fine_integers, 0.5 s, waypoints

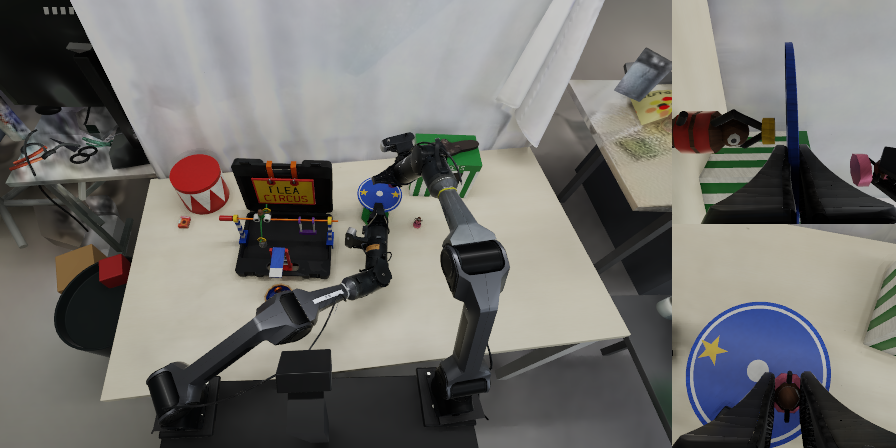R 512 -223 204, 48 15 -86, 27 -96 -1, 14. L 471 -182 121, 99 -15 0, 0 1 100, 5. Camera -112 -33 950, 54 -3 -84, -5 -100 0
51243,-22281,20438,-29291,-4019,-7902,1398,47079,-18192,12140,12725,11026,10876,483

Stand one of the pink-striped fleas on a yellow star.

52229,-16946,18602,-29020,-5250,-7632,0,47097,-18020,11526,12707,11040,10965,0
